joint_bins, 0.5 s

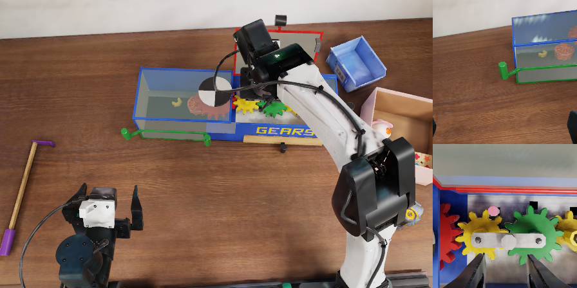R joints 24 117 103 -55 12 26, 453 -92 157, 40 -4 -91, -9 -100 1, 32. L joints 0 1 8 -23 2 8, 225 241 170, 96 -3 -29, -7 -99 -13, 99. Camera 28 23 885, 37 -1 -93, -5 -100 -1

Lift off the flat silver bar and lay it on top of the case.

128 127 126 130 128 129 82 128 128 128 128 128 128 254
